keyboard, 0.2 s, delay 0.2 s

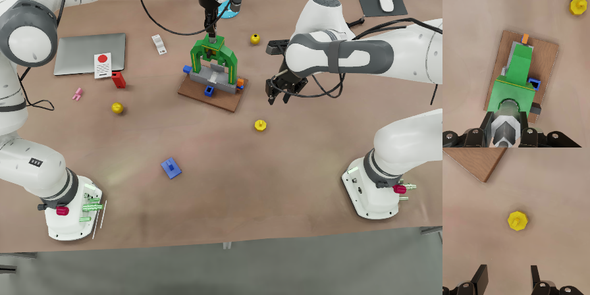R 183 854 557, -17 97 -16, 94 21 27, 50. L -36 754 769, 1 100 0, -12 0 -99, 31. Camera 1057, -1 91 41, 100 1 0

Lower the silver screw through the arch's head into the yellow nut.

R> x1 L> a1 f1 s1 e24 x31
